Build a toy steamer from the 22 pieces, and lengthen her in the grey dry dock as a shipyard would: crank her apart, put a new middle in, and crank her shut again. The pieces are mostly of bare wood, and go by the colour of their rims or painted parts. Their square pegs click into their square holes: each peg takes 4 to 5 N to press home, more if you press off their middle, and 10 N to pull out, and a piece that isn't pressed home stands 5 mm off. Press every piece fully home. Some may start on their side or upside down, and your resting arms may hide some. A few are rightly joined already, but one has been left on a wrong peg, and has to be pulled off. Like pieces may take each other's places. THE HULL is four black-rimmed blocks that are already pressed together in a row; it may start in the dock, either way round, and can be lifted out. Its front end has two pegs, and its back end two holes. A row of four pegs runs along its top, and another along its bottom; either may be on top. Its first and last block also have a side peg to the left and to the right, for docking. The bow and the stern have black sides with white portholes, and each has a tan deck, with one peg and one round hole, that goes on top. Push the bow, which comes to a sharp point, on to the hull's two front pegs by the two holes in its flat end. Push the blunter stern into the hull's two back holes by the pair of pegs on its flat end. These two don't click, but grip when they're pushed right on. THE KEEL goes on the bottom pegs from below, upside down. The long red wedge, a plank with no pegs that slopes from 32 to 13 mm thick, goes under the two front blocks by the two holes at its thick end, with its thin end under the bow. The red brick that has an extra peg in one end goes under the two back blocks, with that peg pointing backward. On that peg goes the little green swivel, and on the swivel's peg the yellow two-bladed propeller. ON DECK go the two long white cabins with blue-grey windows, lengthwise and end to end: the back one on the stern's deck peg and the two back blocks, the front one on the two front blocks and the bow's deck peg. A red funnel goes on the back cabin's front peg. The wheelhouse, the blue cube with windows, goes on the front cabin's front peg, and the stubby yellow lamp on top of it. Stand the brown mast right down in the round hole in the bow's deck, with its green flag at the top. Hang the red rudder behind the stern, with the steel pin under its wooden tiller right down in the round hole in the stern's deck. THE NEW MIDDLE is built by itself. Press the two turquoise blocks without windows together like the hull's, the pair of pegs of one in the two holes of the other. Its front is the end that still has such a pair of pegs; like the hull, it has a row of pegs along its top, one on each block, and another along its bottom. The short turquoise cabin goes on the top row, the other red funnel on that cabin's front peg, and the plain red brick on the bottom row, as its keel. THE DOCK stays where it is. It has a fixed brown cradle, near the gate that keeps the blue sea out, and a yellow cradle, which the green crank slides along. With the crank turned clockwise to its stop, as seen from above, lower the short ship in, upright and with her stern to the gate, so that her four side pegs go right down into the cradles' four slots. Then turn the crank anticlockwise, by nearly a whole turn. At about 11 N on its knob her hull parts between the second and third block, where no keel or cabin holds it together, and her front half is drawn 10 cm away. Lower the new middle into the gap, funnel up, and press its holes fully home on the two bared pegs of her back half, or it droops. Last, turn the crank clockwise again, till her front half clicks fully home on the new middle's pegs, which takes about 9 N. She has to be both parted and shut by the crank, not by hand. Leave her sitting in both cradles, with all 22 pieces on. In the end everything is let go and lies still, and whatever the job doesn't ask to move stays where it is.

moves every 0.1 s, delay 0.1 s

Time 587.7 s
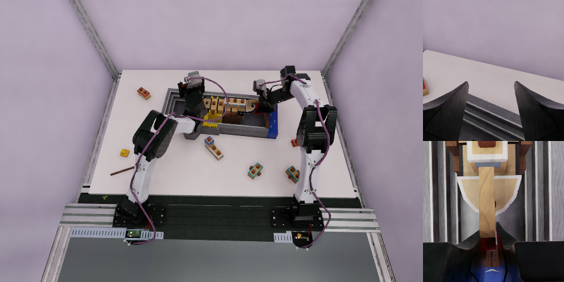C561 R541720406424564512513496599010 L464692435468482593594499533060

R501523497494500499491
R501518498496500499491
R501517498496500499491
R501517498496500499491
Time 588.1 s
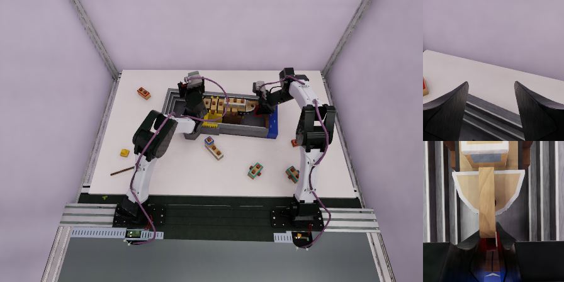C561 R541722406424564511513499599010 L464692435468482593594499533060

R501516497496500499491
R501509498499500499491
R502502498502500499491
R502502498
R502503498
R502503498
R502503498
R502503498
R502503498
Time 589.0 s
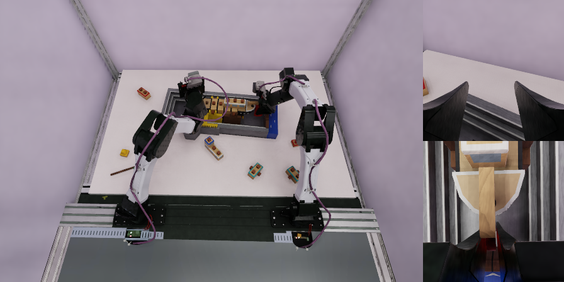C561 R541722406424564511513498599010 L464692435468482593594499533060

R502503498
R501502498
R501502498
R501502498
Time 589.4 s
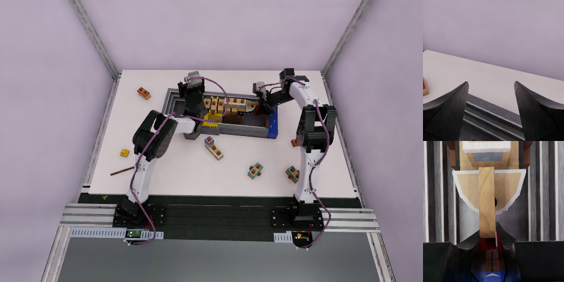C561 R541722406424564512513497599010 L464692435468482593594499533060

R501502498
R501502498
R501502498
R501502498
R501502498
R501501498
R501504498
R500507499
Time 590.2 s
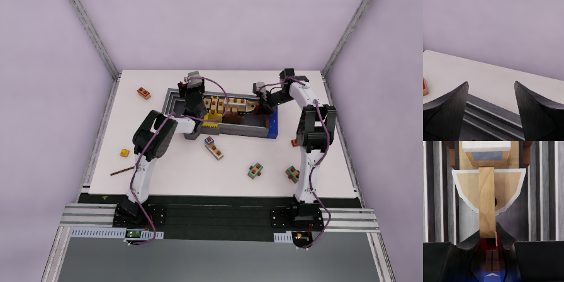C561 R541723406425565512513496599010 L464692435468482593594499533060

R499509499
R499510500
R498509500
R498508500
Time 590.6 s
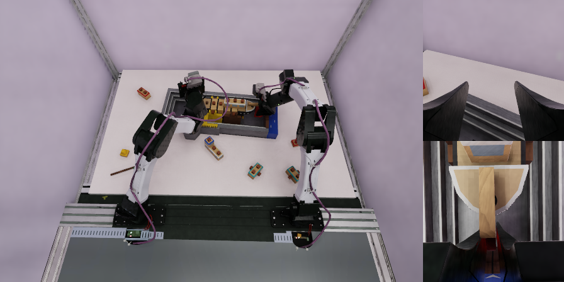C561 R542724405425565512513496599010 L464692435468482593594499533060

R498506500
R498504500
R498504500
R498504500
R498504500
R498504500
R498504500
R498504500
R498504500
R498504500
R499504500
R499504500
R499503500
R499503500
R499503500
R499503500
R499503500
R499502500
